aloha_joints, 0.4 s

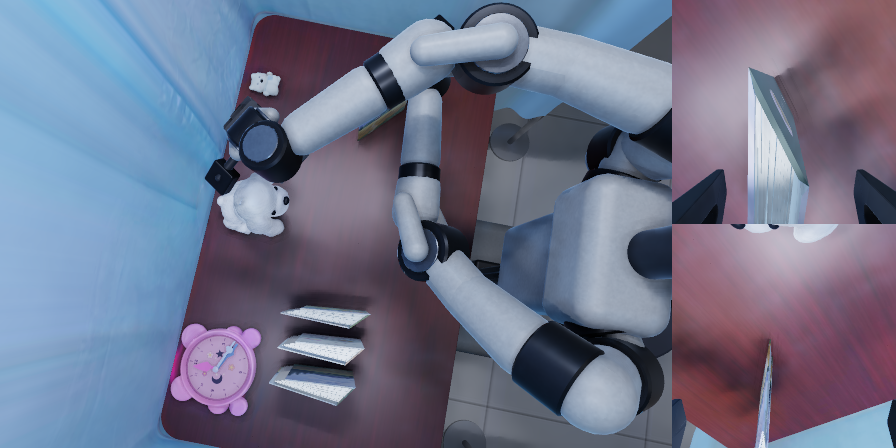R joints -92 11 -81 -61 21 73 -75, 504 -112 312, -10 -13 -99, 83 -56 -1, 90. L joints -44 -33 -75 -64 -18 46 -71, 283 -352 178, -21 -27 -94, -81 59 1, 57. Camera 349 113 1085, 3 -14 -99, -98 -18 -1
[-0.762, -0.571, -1.311, -1.118, -0.315, 0.800, -1.235, 0.64, -1.597, 0.190, -1.418, -1.061, 0.375, 1.276, -1.314, 1.00]

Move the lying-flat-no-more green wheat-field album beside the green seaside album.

[-0.732, -0.592, -1.325, -1.069, -0.325, 0.771, -1.218, 0.20, -1.618, 0.177, -1.439, -1.037, 0.417, 1.252, -1.299, 1.00]
